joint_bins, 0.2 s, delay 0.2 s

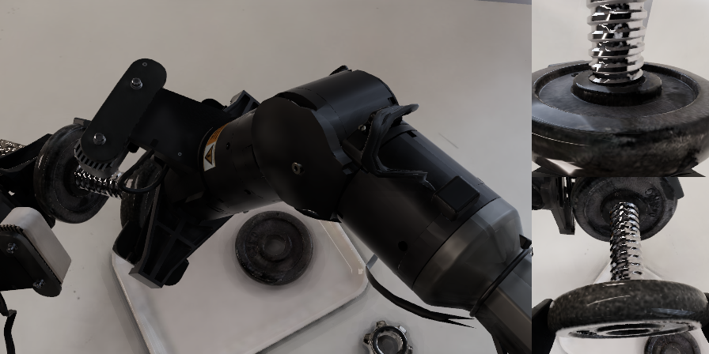R joints 38 105 -95 20 53 -35, 297 92 221, 18 56 -81, 95 -31 0, 94. L joints -5 84 -15 22 -58 61, 348 214 176, 92 -34 -18, -26 -21 -94, 23. Camera 92 -18 647, 48 5 -88, 11 -99 0

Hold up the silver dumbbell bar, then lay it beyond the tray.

130 135 120 126 129 132 179 128 128 128 128 128 128 0
